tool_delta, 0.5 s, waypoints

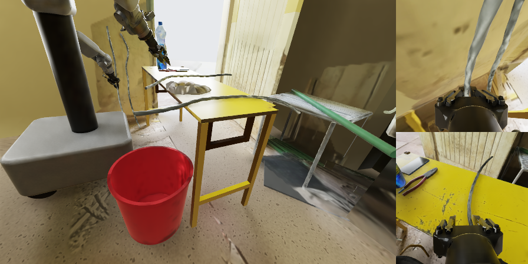R -168 112 999, 45 73 51, 78 -4 -62, 41. L -689 406 1481, 0 84 54, 99 -8 12, 13. Camera 199, 4 47 88, 100 -7 0

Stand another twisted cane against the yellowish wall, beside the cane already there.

R491510518493499499501 L501488530503498494487
